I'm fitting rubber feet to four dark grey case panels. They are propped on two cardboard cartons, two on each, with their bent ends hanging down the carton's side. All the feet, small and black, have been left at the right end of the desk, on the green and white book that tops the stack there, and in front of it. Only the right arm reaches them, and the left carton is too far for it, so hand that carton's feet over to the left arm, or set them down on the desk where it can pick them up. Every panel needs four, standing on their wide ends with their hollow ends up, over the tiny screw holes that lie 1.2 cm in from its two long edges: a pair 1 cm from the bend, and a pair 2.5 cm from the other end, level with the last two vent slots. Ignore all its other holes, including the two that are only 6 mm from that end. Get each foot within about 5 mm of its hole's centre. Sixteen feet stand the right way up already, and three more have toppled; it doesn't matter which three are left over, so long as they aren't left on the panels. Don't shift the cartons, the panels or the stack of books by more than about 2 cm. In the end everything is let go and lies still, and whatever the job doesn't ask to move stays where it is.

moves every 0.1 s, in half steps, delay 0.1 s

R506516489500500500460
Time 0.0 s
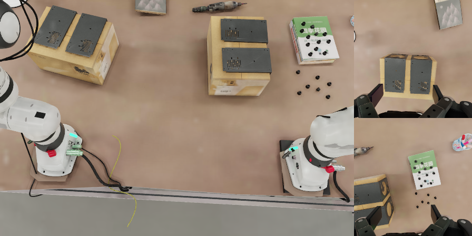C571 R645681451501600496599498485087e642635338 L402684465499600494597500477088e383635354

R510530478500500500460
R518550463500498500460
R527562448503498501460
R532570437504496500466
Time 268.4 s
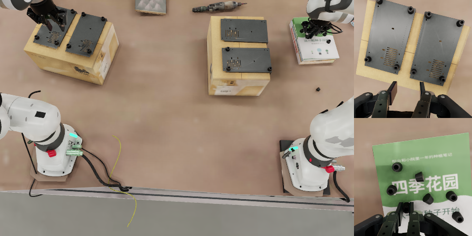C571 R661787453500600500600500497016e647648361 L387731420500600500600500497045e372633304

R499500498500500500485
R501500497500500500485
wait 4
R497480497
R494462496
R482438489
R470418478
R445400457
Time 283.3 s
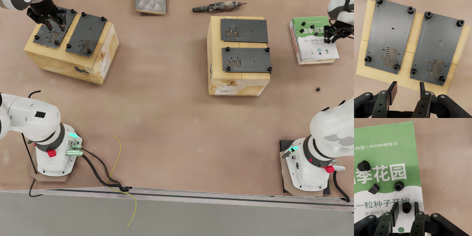C571 R684787447500600499600500497032e653648360 L387731420500600500600500497045e372633304

R499500498500500500468
R499500498500500500470
R499500498500500500480
R499500498500500500484
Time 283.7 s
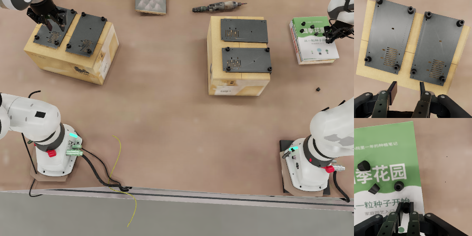C571 R684787447500600499600500497016e653648360 L387731420500600500600500497045e372633304

R499500498500500500484
R499498498500500500485
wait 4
R495480498
R490460498
R472438496
R454420490
R422408479
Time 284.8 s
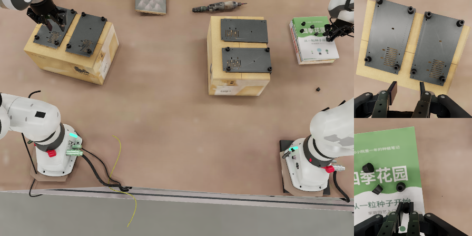C571 R683783448500600501600500498015e652647358 L387731420500600500600500497045e372633304

R398400470
R394410465
R398422461496504495490
R412434461496504495490
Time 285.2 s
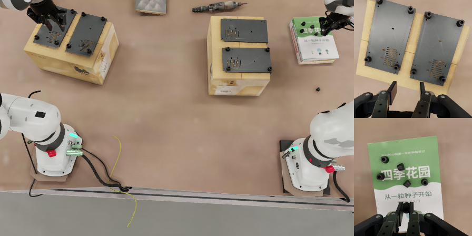C571 R669771448498600502600502499015e648641350 L387731420500600500600500497045e372633304

R418444461494504496490
R420448464494506496490
R421450466494506496490
R420450469495506494490
